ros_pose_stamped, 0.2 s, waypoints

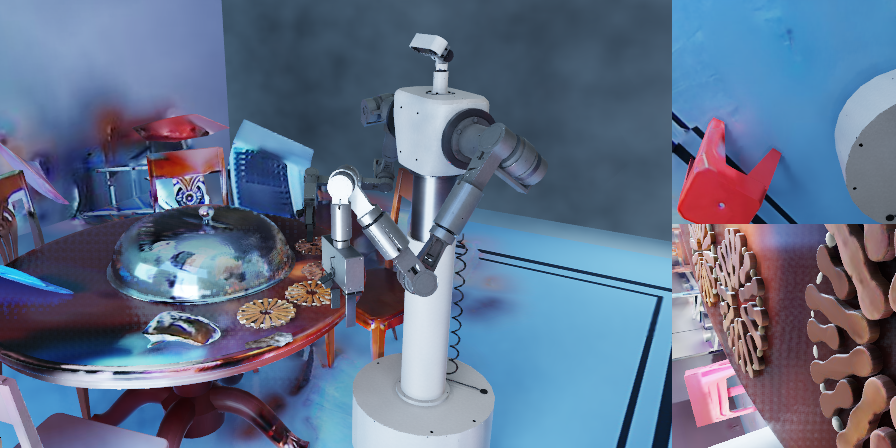R 297 -402 61, 30 83 -47, -15 -44 -88, 93. L 477 433 170, -1 2 -100, 0 -100 -2, 94. Camera 948 1676 882, -32 -88 -34, -94 34 0
right_pose: {position: {x: 0.2968, y: -0.4019, z: 0.0606}, orientation: {x: -0.844, y: 0.147, z: -0.092, w: 0.508}}
right_gripper: {position: 0.0934}
left_pose: {position: {x: 0.4769, y: 0.4332, z: 0.1702}, orientation: {x: -1.000, y: 0.000, z: 0.007, w: 0.010}}
left_gripper: {position: 0.0940}

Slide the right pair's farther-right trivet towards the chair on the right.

right_pose: {position: {x: 0.2918, y: -0.4118, z: 0.0587}, orientation: {x: -0.848, y: 0.146, z: -0.089, w: 0.502}}
right_gripper: {position: 0.0940}
